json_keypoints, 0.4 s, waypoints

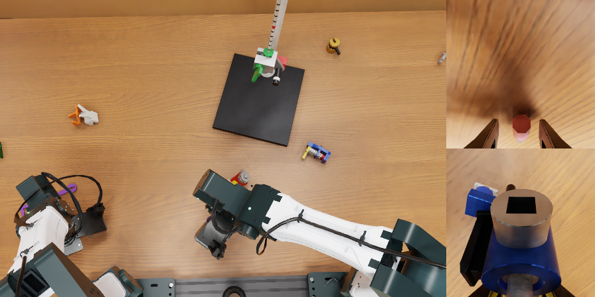R 180 34 75, 19 23 -95, 57 77 30, 28. L 123 416 17, -14 34 -93, -92 -39 -1, 31. Camera 34 43 928, 32 -1 -95, -3 -100 0
{"right": {"points": [157.1, 6.5, 189.0, 166.6, 15.8, 67.3, 193.8, 52.4, 81.7]}, "left": {"points": [139.0, 375.6, 128.9, 99.2, 406.2, 17.0, 145.9, 426.1, 17.3]}}

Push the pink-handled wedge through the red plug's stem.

{"right": {"points": [157.3, 5.5, 188.2, 175.3, 26.0, 70.9, 186.8, 41.2, 77.0]}, "left": {"points": [138.9, 375.8, 127.2, 101.0, 406.9, 15.2, 143.8, 425.1, 15.4]}}
